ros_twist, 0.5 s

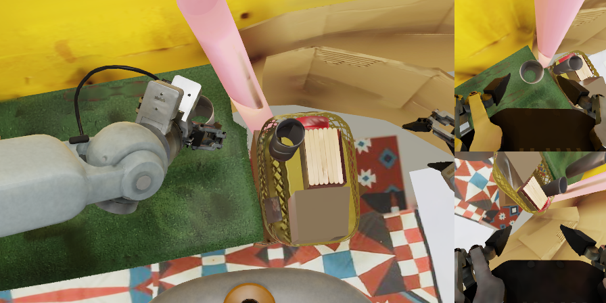R 355 -310 131, 29 49 -82, 65 52 55, 91. L 442 67 164, 43 -25 -87, -50 -87 1, 90. Camera 165 37 1111, 21 -2 -98, -10 -100 0

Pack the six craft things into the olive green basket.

right_twist: {linear: {x: 0.000, y: 0.000, z: 0.000}, angular: {x: 0.00, y: 0.00, z: 0.00}}
right_gripper: {position: 0.092}
left_twist: {linear: {x: 0.015, y: -0.009, z: -0.066}, angular: {x: 0.00, y: 0.00, z: 0.00}}
left_gripper: {position: 0.090}
